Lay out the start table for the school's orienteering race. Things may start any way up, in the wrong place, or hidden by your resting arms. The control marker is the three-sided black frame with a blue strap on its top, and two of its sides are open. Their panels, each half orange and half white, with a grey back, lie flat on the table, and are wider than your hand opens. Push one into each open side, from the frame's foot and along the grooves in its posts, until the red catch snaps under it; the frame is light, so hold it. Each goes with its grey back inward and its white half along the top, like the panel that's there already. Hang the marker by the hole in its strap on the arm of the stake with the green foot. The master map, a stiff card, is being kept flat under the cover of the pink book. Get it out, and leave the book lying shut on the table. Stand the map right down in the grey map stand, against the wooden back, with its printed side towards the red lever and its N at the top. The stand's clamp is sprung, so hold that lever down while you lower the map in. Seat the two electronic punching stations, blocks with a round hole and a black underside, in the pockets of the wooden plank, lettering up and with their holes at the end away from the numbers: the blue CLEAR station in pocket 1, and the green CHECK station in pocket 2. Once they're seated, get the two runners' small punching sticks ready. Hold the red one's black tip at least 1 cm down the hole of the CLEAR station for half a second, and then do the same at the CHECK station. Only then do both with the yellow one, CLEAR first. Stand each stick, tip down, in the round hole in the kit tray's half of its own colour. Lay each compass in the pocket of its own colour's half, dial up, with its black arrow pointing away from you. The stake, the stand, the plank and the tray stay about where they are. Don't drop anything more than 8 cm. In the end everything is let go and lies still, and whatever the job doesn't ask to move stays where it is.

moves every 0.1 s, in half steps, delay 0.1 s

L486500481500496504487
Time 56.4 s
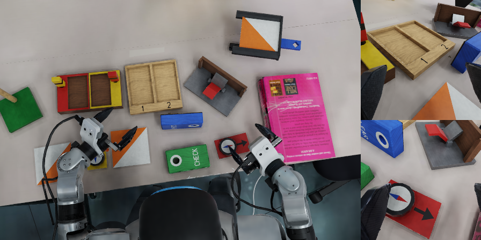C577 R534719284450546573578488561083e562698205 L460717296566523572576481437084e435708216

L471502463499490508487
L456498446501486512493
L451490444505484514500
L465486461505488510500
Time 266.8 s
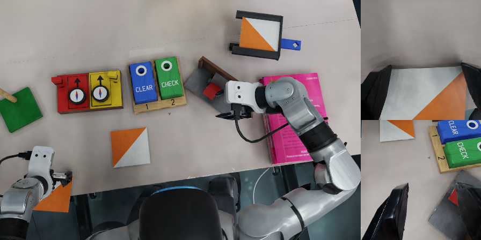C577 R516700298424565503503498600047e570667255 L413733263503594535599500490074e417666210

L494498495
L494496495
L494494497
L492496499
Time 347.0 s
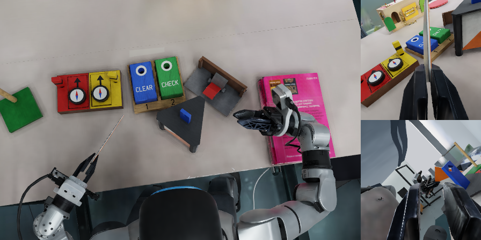C577 R524688287406465500474571566023e568692244 L450698272547514587579538451003e447705193

R476490500 L583444543551508555498e495520534
R488488499 L581444539551510555498e489520539
R500490502 L582446531552514551498
R502492502 L578446527554516549498
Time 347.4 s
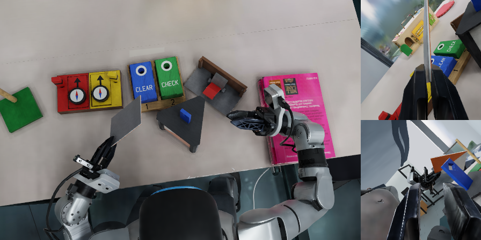C577 R521688286406465500473572564023e568693245 L464687281548501588556576468003e446709200

R502492502 L575454520554520549498
R502492502e506490501 L573460516554522549498
R502492502e506490501 L567468512552524547498
R502494502 L564472507552524545498
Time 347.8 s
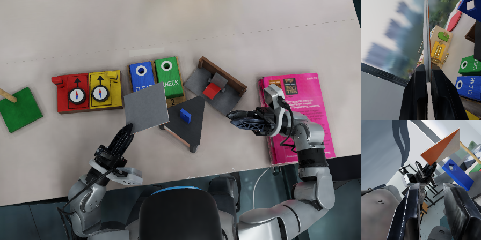C577 R521687286406465500473572564023e568692245 L474680284558489581533594489003e444711209

R502492502 L562480503552526545498
R504492504 L560484503552526545498
R502494502 L556490501550528546498
R502496502 L554496501550528548498
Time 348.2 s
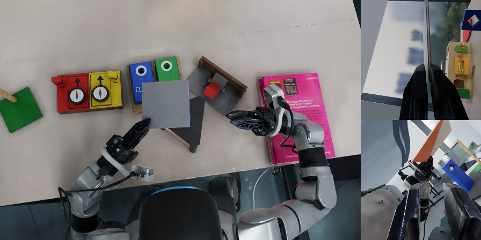C577 R521687287407464500472572564023e568692245 L483676285572482567508598518003e440710220

R504496502 L548502500546528548498
R504496502 L544506500544526546498
R502496502 L538512499540524544498
R502496500 L534512501539522541498
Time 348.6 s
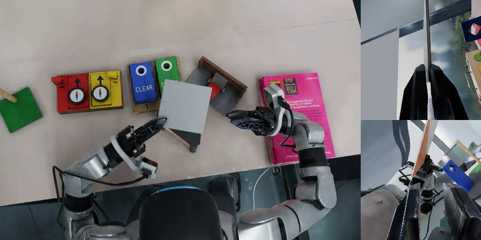C577 R521687287407464500472572564023e568692245 L491676285586487550487589545003e436707231

R502496500 L526514502533518537498
R502496500 L522514502527514532498
R502496500 L518514502522512528498
R502496500 L516510503520510524498
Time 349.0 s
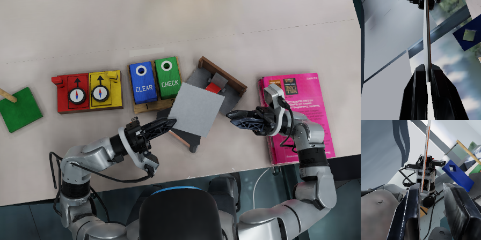C577 R521687287407464500472572564023e568692245 L495678285592497540477576561003e435704238

R502496500 L510506503513506515498
L504500502507502509498
L502496502504502504498
L502494502
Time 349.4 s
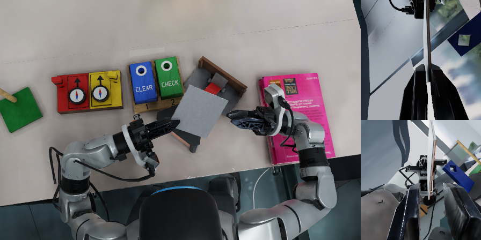C577 R521687287407464500472571565023e568692245 L496680285593501537474572564003e435703240

L502494502
L502492502
L502492502
L502492502
L502492502
L502492502
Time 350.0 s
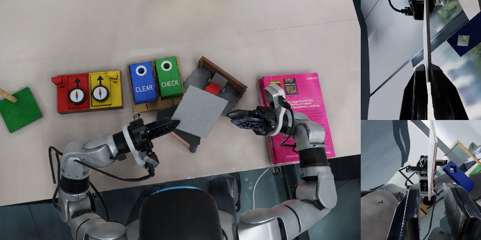C577 R521687287407464500472571565023e568692245 L496679285593501537474571565003e435703240

L502494502
hold
hold
hold
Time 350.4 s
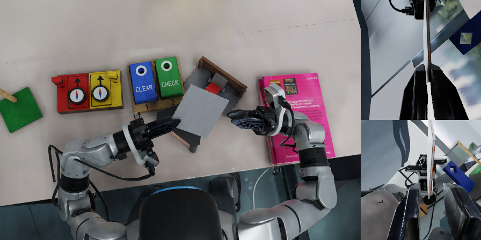C577 R521687287407464500472571565023e568692245 L496679285593501536473571565003e435702241

hold
R482496500
R468494499498502502500
R468494499
R472492500
R474490502
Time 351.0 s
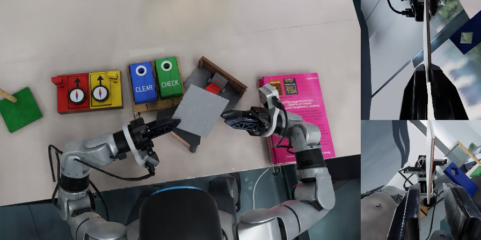C577 R517686287407464501473572564023e568693245 L496679285593501536473571565003e435702241

R474490500
R476490500
R484492501
R484492501
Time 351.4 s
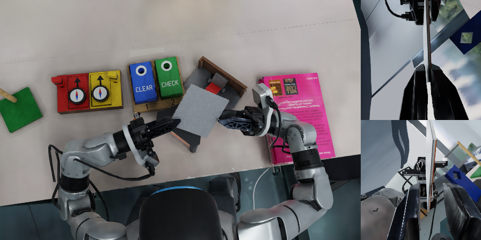C577 R513685286407464501473572564023e567694245 L496679285593501537473571565003e435702241

R484492501
R480490500
R484492501
R488494501
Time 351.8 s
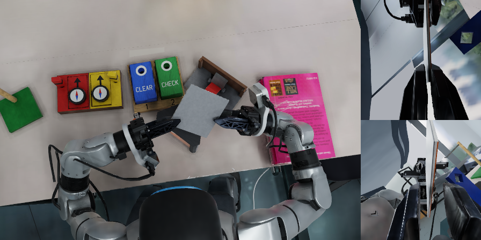C577 R511684286407464501473572564023e567694245 L496679285593501537473571565003e435702241

R494496501
R496496502
R496496502
R496498502
R496498502
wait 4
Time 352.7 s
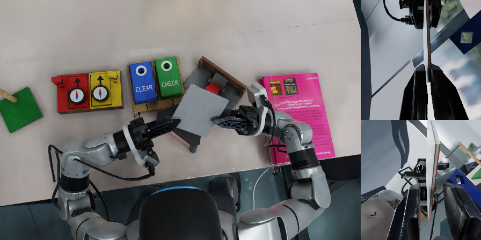C577 R510683287407464501473572564023e566694245 L496679285593501537473571565003e435702241

hold
hold
hold
R500500500500500500477
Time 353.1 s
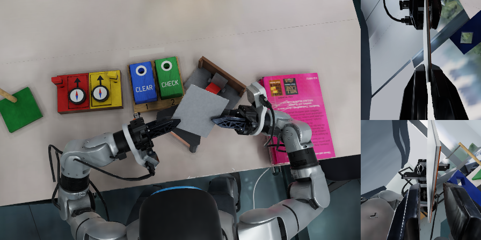C577 R510683287407463501472571564023e566695246 L496679285593501537473571565003e435702241

R500500500500500500477
R500500500500500500490
hold
hold
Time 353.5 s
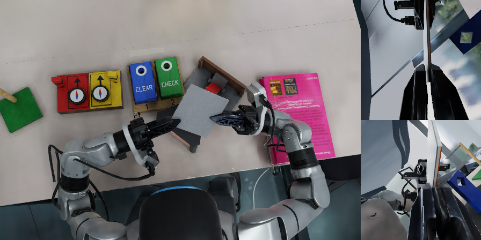C577 R510683287407463501472571564003e566695246 L496679285593501537473571565003e435702241

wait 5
L500500500502500500540
L500500500502500500540
L500502502500498500537
L500502500500498500517
L500502500500498500505
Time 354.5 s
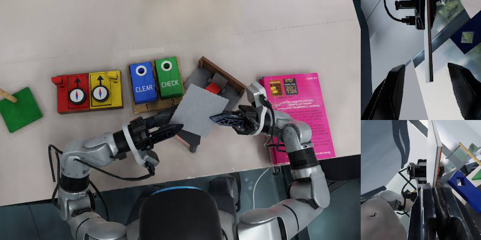C577 R510683287407463501473571564003e566695246 L496678285593501537474571566049e435702241

hold
hold
hold
hold
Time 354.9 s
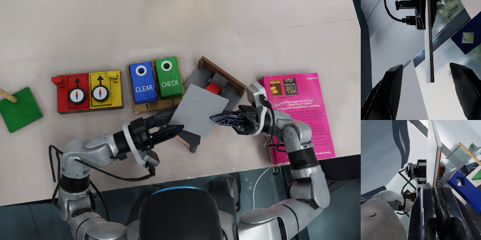C577 R510683287407463501473571564003e566695245 L496679285593501537474571566049e435702241

hold
R525512494496500502497 L477502492496504500500
R547522488490502501497 L455504484492506497500
R556524477497502488497 L463506483474518494500
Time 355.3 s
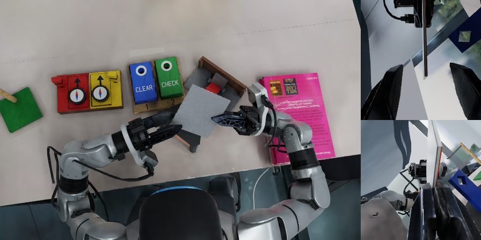C577 R513685286407462502471573562003e568693244 L493680284593502536474572564049e433701240

R551512468508502475497 L485504489461526489500
R534502473523504470497 L501504494445530485500
R520498480531506471497 L506508495435530482500
R519502492536512475497 L506508497431524480500
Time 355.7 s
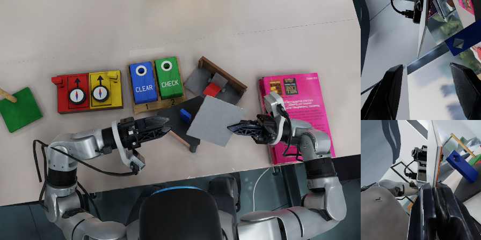C577 R520687281403476502484572568003e572689238 L491680283598503521487588545049e429696241

R524508498538518477497 L506506497430518478500
R532518507540524479497 L504500496430512476500
R537522509540526481497 L502494498430508474500
R543526514540528483497 L502492500432502470500
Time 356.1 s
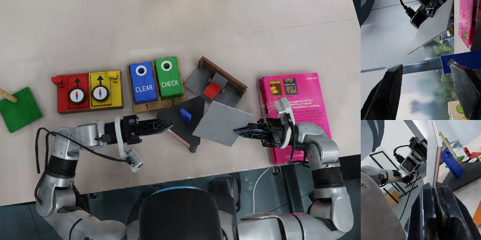C577 R525690281401487511501557582003e574688233 L492682282599498513501600506049e427693242

R545528514537530487497 L500492500432498470500
R543526516535532487497 L502494500432494468500
R541522516533534485497 L502494498435494466500
R531514515529532486497 L504502502437488466500
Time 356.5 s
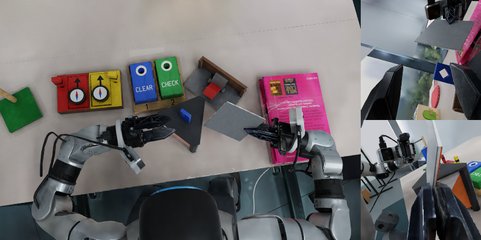C577 R532694284404489526519540590003e573691227 L493682282597486519520592466049e426693238

R525508516527532486497 L503508506439484467500e491506467
R515500513525526490497 L505514510441478467500
R509496511521524490497 L505520512440474469500
R503494506517520491497 L505520512442470471500
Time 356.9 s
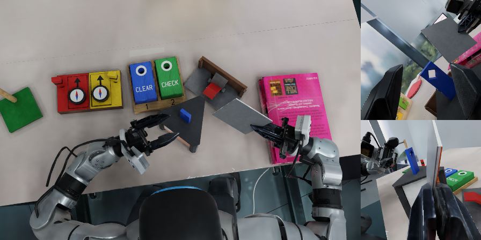C577 R535695286409489540536526590003e571693223 L493686284590478538542567439049e425695232

R502492504515518491497 L507518513442468473500
R500494502510512495497 L505514508444468475500
R500498500506506497497 L505512506444468477500
R502500500 L504508502450472480500
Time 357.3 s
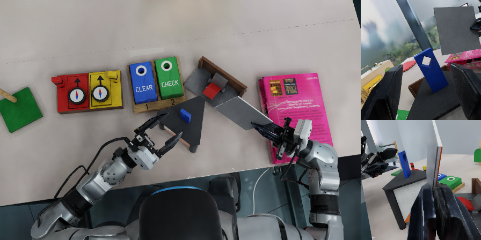C577 R535694287412488546543520588003e571694220 L494689286575484564566533432049e425697226

L504508498451474482500
L502508496457480482500
L503506494459484484500
L504508496467488487500
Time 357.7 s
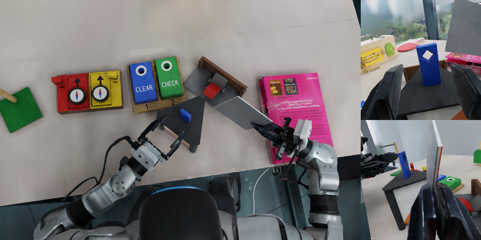C577 R535694287412488546543519588003e571694220 L494691286565494575576511435049e426699226

L506508501473490490500
L504504500484494495500
L502500498494498497500
hold
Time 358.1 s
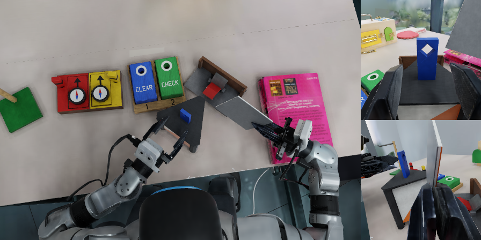C577 R535694287412489546544519588003e571694220 L495692286562501578578499438049e427700227

L498496498
L500496498
L500496500
L500496500
L500496498
L500496500
L500496500
L500496500
L500496500
L500496500
L500496500
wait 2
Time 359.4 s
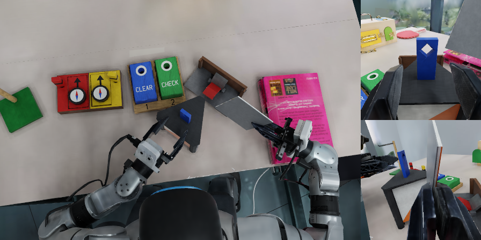C577 R535694287412489546544519588003e571694220 L495692286562501578578499438049e428700227

hold
L507508511
L514516519
L514520521
L513522517
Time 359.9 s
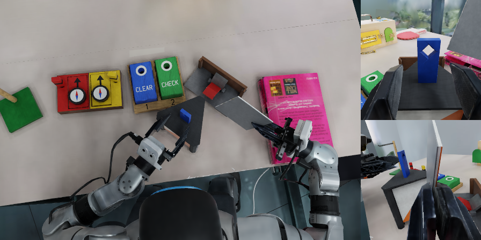C577 R535694287412489546544519588003e571694220 L497693289562500579579499438049e429702228

L511520515
L511516513
L509514511
L507510509
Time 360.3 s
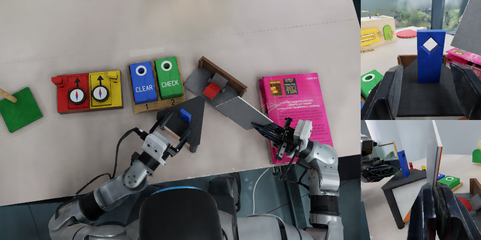C577 R535694287412489546544519588003e571694220 L498696291562500579579499438049e432704230

L507508509
L507508509
L507510509
L505508506
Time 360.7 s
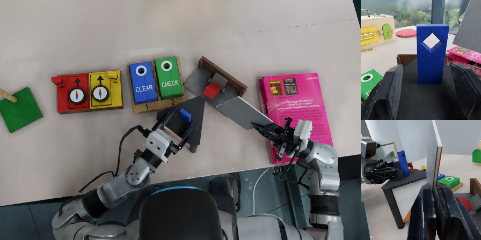C577 R535694287412489546544519588003e571694220 L499698293562501579579499438049e433705231

L504502502
hold
hold
hold
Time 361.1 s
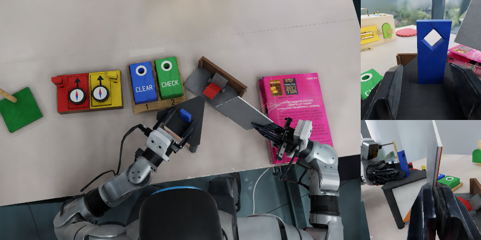C577 R535694287412489546544519588003e571694220 L500698293561501579579500439049e433705231

L502498498500500500463
L502500498500500500463
L502500498500500500476
L500500500500500500487
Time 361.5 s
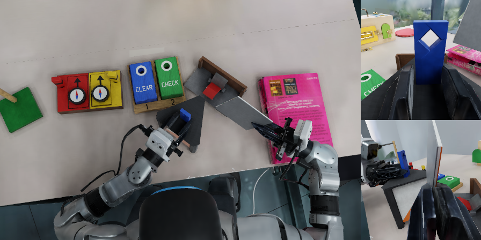C577 R535694287412489546544519588003e571694220 L500698293562500579579500438026e433705232

L500500500500500500487
L500500500500500500487
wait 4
L496474504498500498490
R500502500 L491450507496502496490
L481436516491508485490
L474438526486514475490
